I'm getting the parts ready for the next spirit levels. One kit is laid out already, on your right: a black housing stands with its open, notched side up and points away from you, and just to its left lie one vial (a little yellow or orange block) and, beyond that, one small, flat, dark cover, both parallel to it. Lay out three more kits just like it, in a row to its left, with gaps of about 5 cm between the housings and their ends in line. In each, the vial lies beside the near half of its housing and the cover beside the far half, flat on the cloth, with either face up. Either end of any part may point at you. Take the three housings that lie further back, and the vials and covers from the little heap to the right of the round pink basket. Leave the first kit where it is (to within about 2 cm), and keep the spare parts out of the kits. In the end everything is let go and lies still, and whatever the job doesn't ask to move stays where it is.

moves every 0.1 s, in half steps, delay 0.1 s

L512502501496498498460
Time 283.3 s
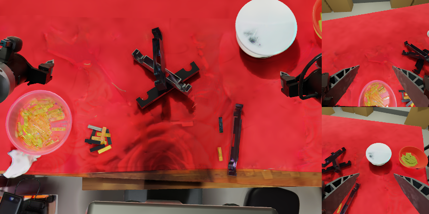C579 R577718316485581557597502523082e616616227 L428719324516583554595502470083e389620233

L526504499492496496460
L562506503484492491473
L590508504477488487493
L620506509471484481500
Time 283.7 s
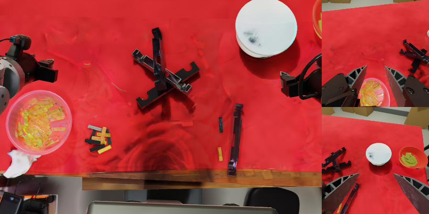C579 R577718316485581557597502523082e616616227 L438722322516588544597494476043e394627235

L628508510467482478500
L633506514467480478500
L633508514467480480500
L636510512467482478500e585548568
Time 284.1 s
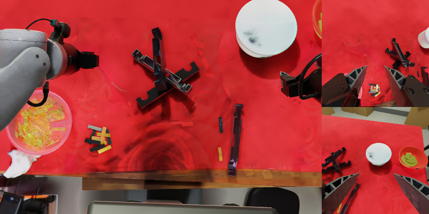C579 R577718316485581557597502523082e616616227 L462724322523595523597478493043e409641244

L634510510465482478500e579528576
L618526511469484485500
L620540509471484483500
L592562502477488487500
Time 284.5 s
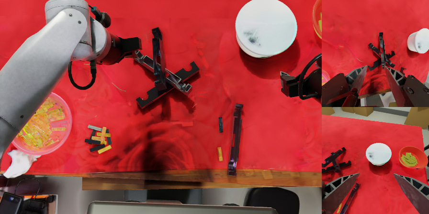C579 R577718316485581557597502523082e616616227 L487730323534594504593465513043e425647256

L562574503486494493500e560496555
L530562499492496498500e532488544
L508542500
L502518502
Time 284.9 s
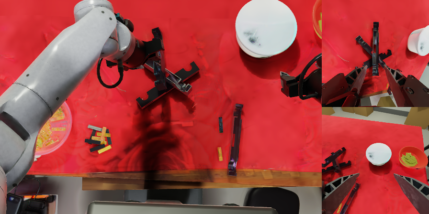C579 R577718316485581557597502523082e616616227 L495742324538593499591463518043e435647263

L504506500
L504500502
hold
hold
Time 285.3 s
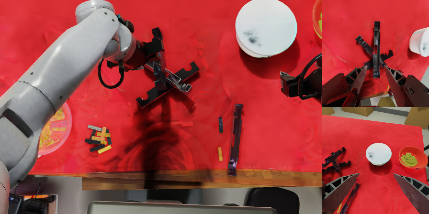C579 R577718316485581557597502523082e616616227 L495743324537593499591463518043e437647265

L508502496494504504500
L512506491486506505500
L522522491486506503500
L524542491488504503500
L521546489494502504500
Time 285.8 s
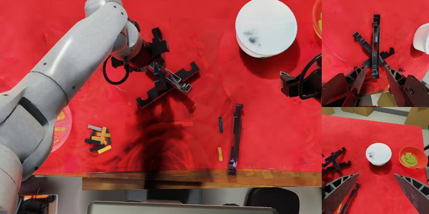C579 R577718316485581557597502523082e616616227 L498748322534593489593468518043e444645270

L516536493
L506520496e523488517
L500506498e507490512
L496500502
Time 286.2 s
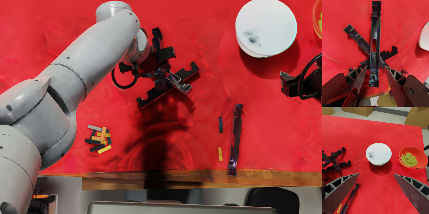C579 R577718316485581557597502523082e616616227 L501752321534593488593468518043e451644273

L494502502
L496500502
hold
hold
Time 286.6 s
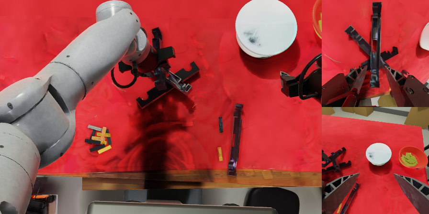C579 R577718316485581557597502523082e616616227 L500752321533594488593469517043e451643274

hold
hold
L500502500498500500460
L500502500500500500460
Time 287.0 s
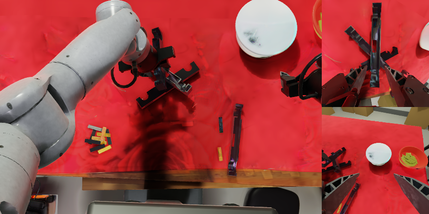C579 R577718316485581557597502523082e616616227 L500752321534593488593469518029e451643274

L502500500500502500472
L502498498500500500489
L498500500500500500489
L502500500500500498489
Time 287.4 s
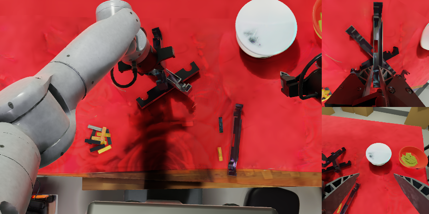C579 R577718316485581557597502523082e616616227 L501752321534593488593468517012e451643274

L496488500
L502470500
L502460502
L500462500
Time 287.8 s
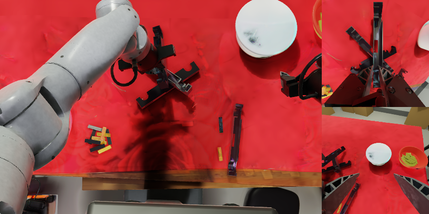C579 R577718316485581557597502523082e616616227 L500747321533594488594469517012e447644272

L500478500
L500492500
L498500498
hold
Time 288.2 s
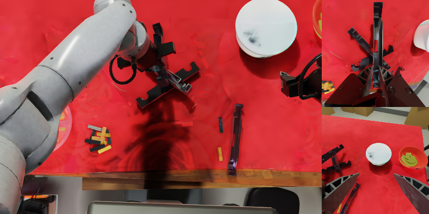C579 R577718316485581557597502523082e616616227 L500745321533593488593469517012e444645270

hold
L507500486502502502490
L513500473506504504490
L535502438512508509490
L548504408517512515490
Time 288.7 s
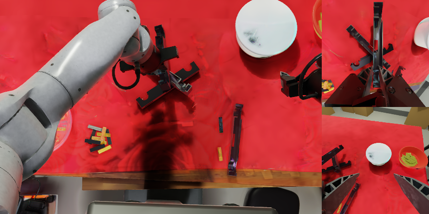C579 R577718316485581557597502523082e616616227 L502745316529596493595473514012e442647266

L567504381519518517490
L572504371519520517490
L574502367521520517490
L578502367521520517490
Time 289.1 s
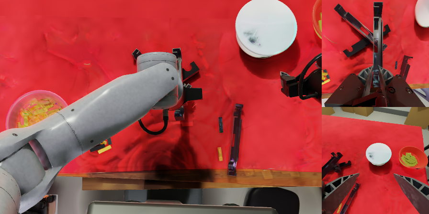C579 R577718316485581557597502523082e616616227 L514746294514599506599486499012e442653254

L578508371519518515490
Re500500500 L552506420510510506490e533508483
L546508422510510508490
Re500500500 L522506461512508511490e528502497
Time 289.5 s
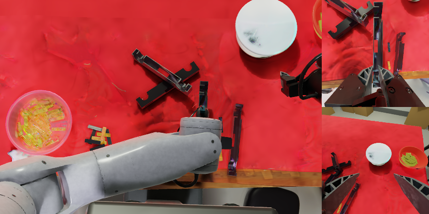C579 R577718316485581557597502523082e616616227 L523748277504598518600497490012e448656247

Re500500500 L524500465500506500490e516498507
Re500500500 Le499494522
L506536490504504504490
Re500500500 L511536486504504504490e528498505
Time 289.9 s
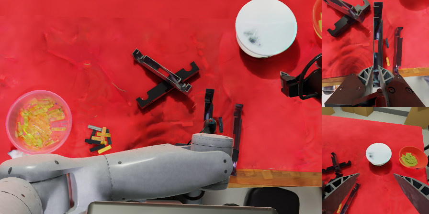C579 R577718316485581557597502523082e616616227 L527750272504598518599498487012e452656249

Re500500500 L507516486e515496513
Re500500500 L504498502e501494520
Re500500500 L504498506e501494522
L511536486506504502490
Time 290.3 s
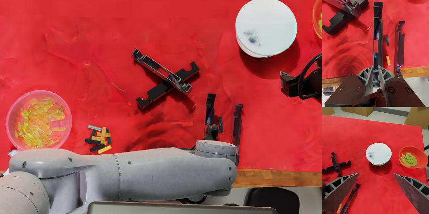C579 R577718316485581557597502523082e616616227 L527752270503598518599499487012e455655250

Re500500500 L511536486506504502490e532498499
L505546482
Re500500500 L504528504e522496507
L496544504
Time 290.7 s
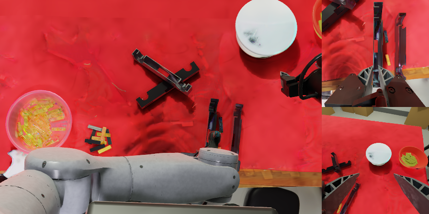C579 R577718316485581557597502523082e616616227 L528761268502598520599501485012e460655251

Re500500500 L504530502e526496505
L496520500
Re500500500 L504506504e510496510
L502510504
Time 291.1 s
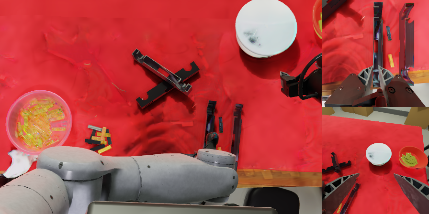C579 R577718316485581557597502523082e616616227 L528766267502598520599501485012e464654251

L504506504
hold
hold
hold
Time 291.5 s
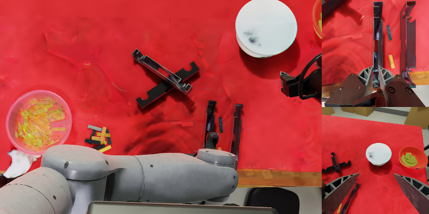C579 R577718316485581557597502523082e616616227 L529766268502598520599501485012e465654251

hold
hold
hold
R486502501498496498460 L500500502500500500533
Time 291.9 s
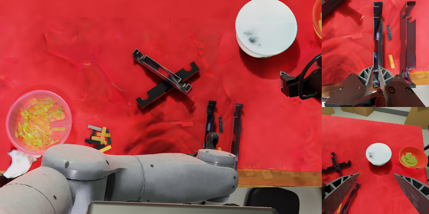C579 R577718316485581557597502523082e615616227 L529766268502598520599501485012e465654251

R472506501494492498460 L500500502500500500533
R432512505488482495473 L498486500500500500526
R402516508484474493492 L498472498500500500507
R373516514482468493500 L484442499
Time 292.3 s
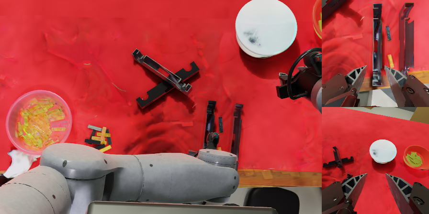C579 R567721316483587547594499534042e612622232 L529764267502598520599501485044e461654253

R361516516480466491500 L472418501
R355516519478464493500 L435426511496500500500
R353516519478464493500 L405444520492502500500
R357516521480464491500 L374468532494502502500
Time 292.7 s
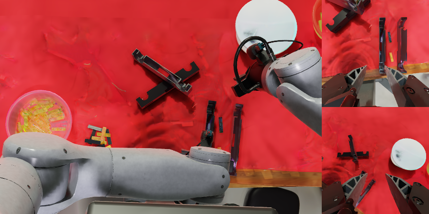C579 R542726316482595527583500556042e600633245 L518750268502599517599500484044e445652257

R355518519480464491500 L368480534494502502500
R365538518480466493500e393510617 L362486534494502504500e384462497
R375558518482468493500e379498617 L364486536494502502500e390456491
R415576518490478492500 L364486532492502502500
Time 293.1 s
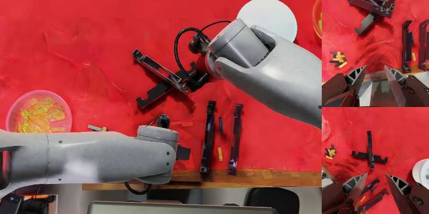C579 R517736317483598507567507574042e581638263 L493746274503599512598499481044e423644259

R439584517496486494500 L362486532494502504500
R470570503496492498500 L364484536496502504500
R484544501 L364486534494502504500
R494520504 L362486536494502504500
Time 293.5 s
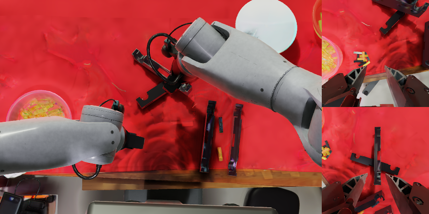C579 R509749319484599504562507578042e565639272 L467744279502600506598499478044e406633257

R496506500 L362484536494502504500
R496502498e498492510 L370484532494502504500
Re499490512 L378486530496500506500e461456476
R502498504 L413492522e475472481
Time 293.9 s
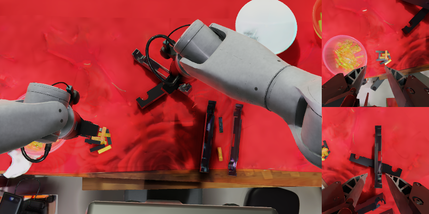C579 R509750319484599503562507578042e563639273 L443741285501600501597499476044e396622255

R500498504 L443496511498498502500
L474498503
L484498505
L496498502
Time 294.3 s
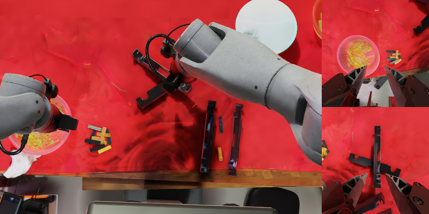C579 R509750319485599504562507578042e563639273 L436741286501600500597499477044e393619253

L496498502
L496498502
hold
hold
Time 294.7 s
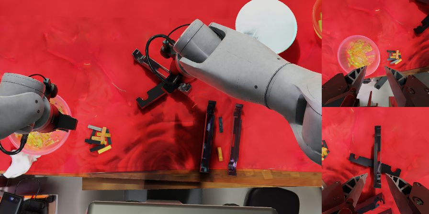C579 R509750319485599504562507578042e562639273 L436740286500600500597500477044e393619253

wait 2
R500508502
R498518506
R494534506
R490548504
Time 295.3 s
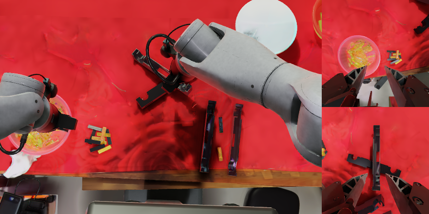C579 R509753321484599504563507578042e558639273 L436740286500600500597500477044e393619253

R492542498
R492530494
R494514496
R496506496
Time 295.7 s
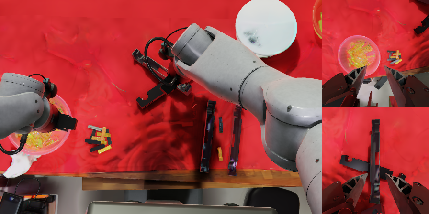C579 R507759321485599504563507578042e549640273 L436740286500600500597500477044e393619253

hold
hold
R500502496
R500502496
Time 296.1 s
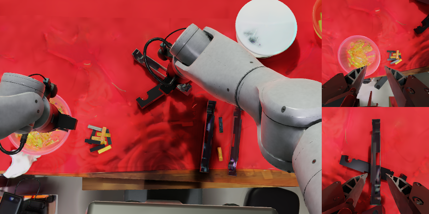C579 R507760321485599504562507578042e548641273 L436740286500600500597500477044e393619253

hold
hold
hold
R500500500500500500460
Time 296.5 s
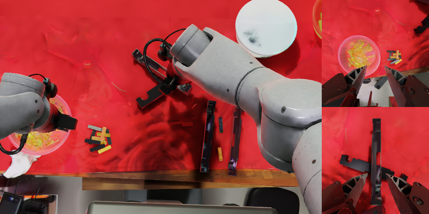C579 R507760321485599504562507578042e548641272 L436740286500600500597500477044e393619253

R502500500500500500460
R502500500500500500472
R502500500500500498479
R502500500500500498480
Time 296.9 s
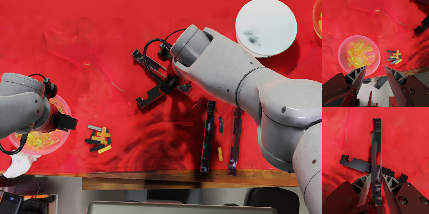C579 R507760321485599504562507578021e548641272 L436740286500600500597500477044e393619253

R500500500500500500480
R500486500
R500470500
R502460506
